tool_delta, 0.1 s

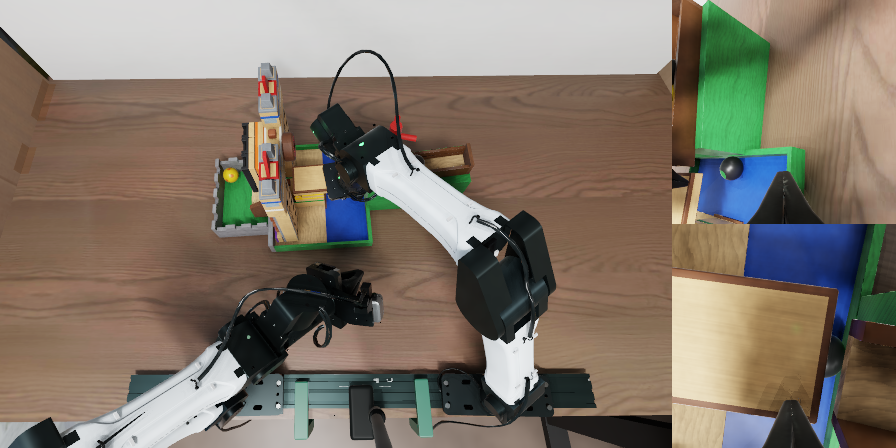R 12 698 343, -9 95 30, 98 3 21, 0. L 26 664 147, 65 51 56, 12 67 -73, 0. Camera 806, -2 94 34, 100 2 0

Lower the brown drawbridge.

R508501494497504502500 L500500500500500500500
